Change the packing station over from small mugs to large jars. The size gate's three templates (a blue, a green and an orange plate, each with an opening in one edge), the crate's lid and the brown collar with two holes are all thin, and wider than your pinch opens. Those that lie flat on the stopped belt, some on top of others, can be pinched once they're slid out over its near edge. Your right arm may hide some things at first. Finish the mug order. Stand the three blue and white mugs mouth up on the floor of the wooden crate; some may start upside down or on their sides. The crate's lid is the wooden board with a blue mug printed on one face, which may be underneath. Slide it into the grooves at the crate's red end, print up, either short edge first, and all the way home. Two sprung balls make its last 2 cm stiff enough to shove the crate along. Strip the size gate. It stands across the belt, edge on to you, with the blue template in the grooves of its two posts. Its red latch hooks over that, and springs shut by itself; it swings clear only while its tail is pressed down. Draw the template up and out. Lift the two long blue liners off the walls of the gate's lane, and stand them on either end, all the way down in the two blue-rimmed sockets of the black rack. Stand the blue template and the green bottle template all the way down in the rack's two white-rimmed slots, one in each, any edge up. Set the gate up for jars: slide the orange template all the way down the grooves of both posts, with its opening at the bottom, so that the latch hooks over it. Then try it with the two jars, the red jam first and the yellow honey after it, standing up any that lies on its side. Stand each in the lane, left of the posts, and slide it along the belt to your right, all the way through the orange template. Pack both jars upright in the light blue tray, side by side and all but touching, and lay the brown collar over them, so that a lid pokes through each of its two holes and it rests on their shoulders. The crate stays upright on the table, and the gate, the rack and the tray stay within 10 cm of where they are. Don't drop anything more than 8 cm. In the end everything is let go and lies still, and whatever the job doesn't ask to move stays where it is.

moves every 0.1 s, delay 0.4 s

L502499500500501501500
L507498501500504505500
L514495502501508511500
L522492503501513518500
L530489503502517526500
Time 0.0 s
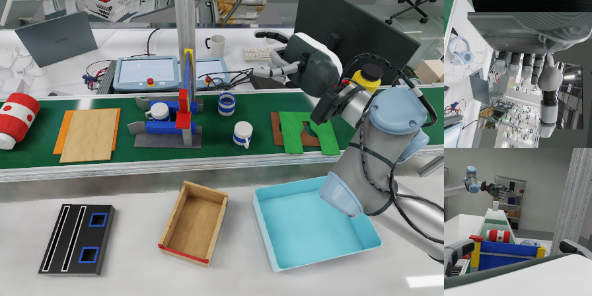C556 R527593382401485506509485599106 L283570375574479564440521577106

L535488501504522533500
L537488498505525540500
L536488494507528546500
L533490491509529551500
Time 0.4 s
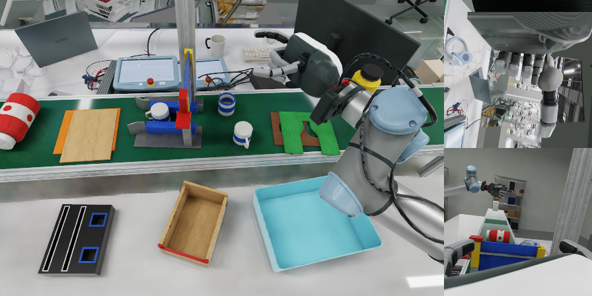C556 R527593382401485506509485599106 L286569375581487558444515582106

L526492488511530555500
L518493486513530557500
L509495485514529558500
L500495486515528557500
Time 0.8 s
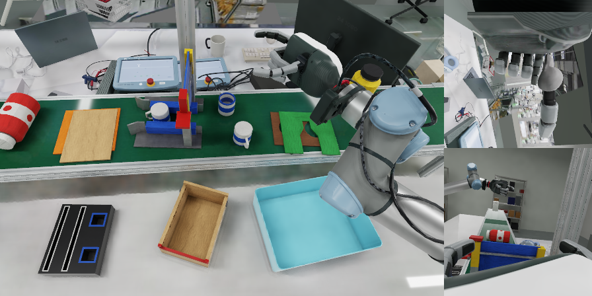C556 R527593382401485506509485599106 L295567374591514539461494592106

L492495487515526554500
L487494489515523550500
L484494491514520543500
L484494494512516536500
